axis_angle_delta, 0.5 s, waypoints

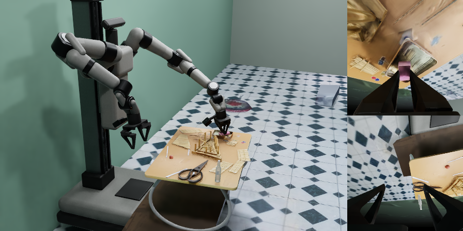R 270 -311 164, 17 -2 -99, 15 99 1, 89. L 515 257 31, 17 13 -98, -61 79 0, 22. Camera 932 -1644 829, -33 88 -34, 94 35 0

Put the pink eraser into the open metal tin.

right position: 0.0 0.0 0.0; rotation: 0.57 -0.82 0.09 0.1
left position: 0.1 -0.1 -0.6; rotation: -0.53 0.20 0.83 0.4; gripper: 1.3
